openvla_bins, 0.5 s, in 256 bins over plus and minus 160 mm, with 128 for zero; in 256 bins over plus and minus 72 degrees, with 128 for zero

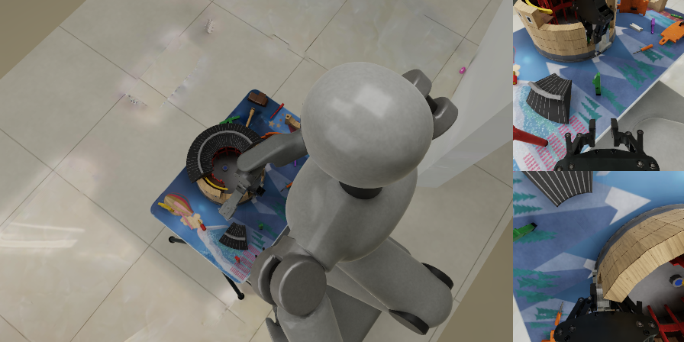R -14 66 1420, 0 29 96, -83 -53 17, 16. L 40 259 1350, -17 -59 79, 98 -20 6, 21. Camera 1431, 0 -30 -95

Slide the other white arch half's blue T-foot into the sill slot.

127 128 128 128 128 128 52 128 128 128 128 128 128 80
